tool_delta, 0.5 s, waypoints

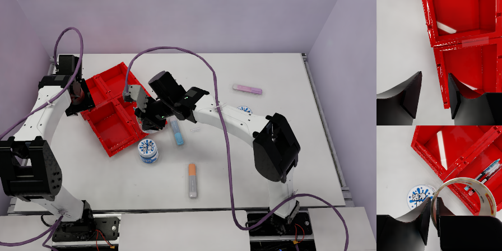R -137 797 467, -76 64 8, 12 3 99, 7. L -356 812 536, -26 86 44, 90 4 44, 39. Camera 953, 1 86 51, 100 -1 0

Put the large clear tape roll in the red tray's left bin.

R564492597514502487493 L509421513489498510501
